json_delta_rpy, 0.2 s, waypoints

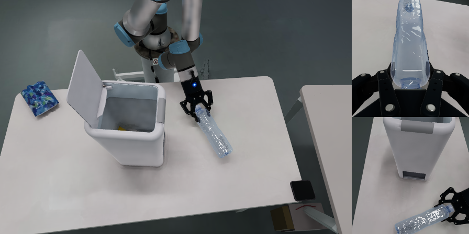R 358 383 52, 52 61 -60, 76 -65 0, 56. Camera 848 454 1000, -42 -16 -89, -39 92 1

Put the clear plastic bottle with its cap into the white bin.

{"arm": {"position": {"x": 2.0, "y": -21.2, "z": 69.0}, "rotation": {"roll": -0.1, "pitch": -0.1, "yaw": 0.4}, "grip": 0.19}}
